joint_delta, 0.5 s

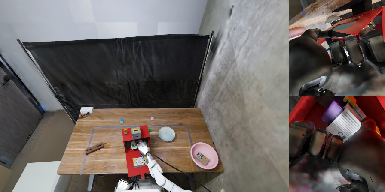R joints -61 -36 -44 -123 -91 -26 6, 493 3 142, 62 31 -72, -72 -15 -68, 65, tips -3 -121 247, -4 -200 248, 13 -140 144, 30 -147 140, 45 -146 122. L joints 110 22 7 -110 91 -20 55, 223 47 73, 53 -66 -53, 72 3 69, 13, tips -36 147 235, -37 168 234, -17 145 148, 0 151 137, 18 158 128. Camera -85 -9 1340, 71 -4 -71, -5 -100 1

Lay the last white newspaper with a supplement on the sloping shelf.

R507509499519505503488457t500500500 L499498499500500503499487t500500500i500500500r500500500l500500500
